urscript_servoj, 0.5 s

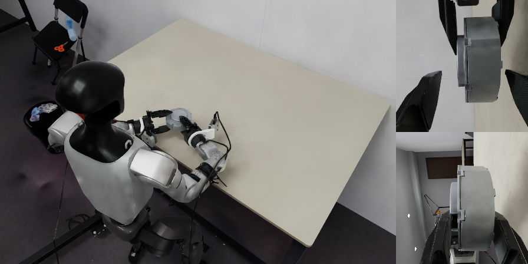R joints -22 -8 -17 20 97 75 -8, 316 -16 87, 47 88 -5, -3 -4 -100, 42. L joints -12 41 -41 -12 54 0 9, 304 25 92, 74 -68 -4, -3 2 -100, 65. Camera -327 -442 877, 59 33 -74, 48 -88 -1
servoj([-0.3830, -0.1385, -0.3044, 0.3473, 1.6993, 1.3094, -0.1379]) # right
rq_move(126) # right
servoj([-0.2022, 0.7203, -0.7173, -0.2066, 0.9346, -0.0063, 0.1624]) # left
rq_move(53) # left

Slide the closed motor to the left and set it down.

rq_move(193) # right
servoj([-0.2503, 0.6719, -0.7350, -0.1529, 0.9425, 0.0026, 0.1415]) # left
rq_move(51) # left
